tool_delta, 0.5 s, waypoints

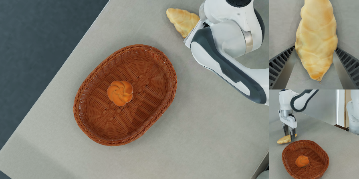R 191 1267 438, -13 99 10, 53 -2 85, 75. Camera 1285, 0 98 19, 100 0 0

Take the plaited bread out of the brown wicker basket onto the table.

R510494502502501498493
